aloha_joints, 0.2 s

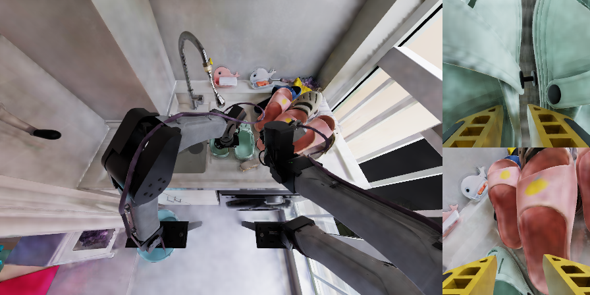R joints 20 71 31 7 36 55, 350 -210 151, 84 -33 -43, -53 -68 -51, 43. L joints -37 120 83 -37 -5 -39, 369 -30 27, 28 -10 -95, 3 -99 11, 23. Camera 53 -1 556, 49 0 -87, 0 -100 0
[-0.645, 2.088, 1.451, -0.644, -0.093, -0.677, 0.25, 0.340, 1.241, 0.547, 0.129, 0.633, 0.956, 0.45]

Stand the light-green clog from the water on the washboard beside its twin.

[-0.647, 2.089, 1.464, -0.661, -0.091, -0.679, 0.25, 0.340, 1.241, 0.547, 0.129, 0.633, 0.956, 0.47]
